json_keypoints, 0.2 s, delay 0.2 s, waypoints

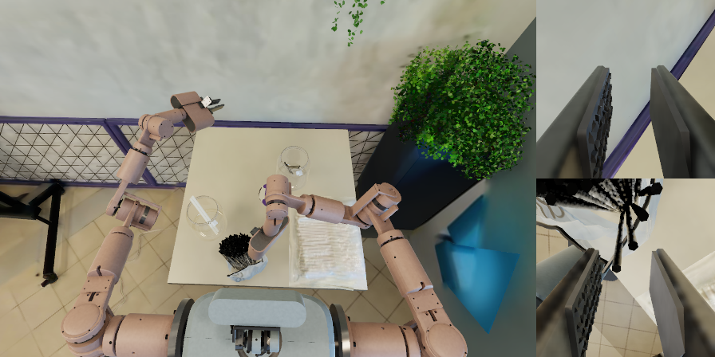R 281 10 219, -4 12 -99, 78 -61 -10, 26. L 826 209 352, 69 -56 -45, -72 -59 -37, 18. Camera -4 -17 1239, 49 2 -87, 3 -100 0
{"right": {"points": [285.0, -5.0, 338.3, 262.7, 23.9, 221.7, 298.7, -4.5, 216.9]}, "left": {"points": [742.6, 276.9, 406.1, 812.3, 198.0, 345.4, 839.7, 220.7, 359.5]}}

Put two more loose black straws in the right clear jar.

{"right": {"points": [287.3, -1.8, 321.0, 264.6, 28.1, 204.7, 300.5, -1.3, 199.5]}, "left": {"points": [740.0, 273.5, 402.2, 810.0, 194.8, 341.6, 837.4, 217.6, 355.8]}}
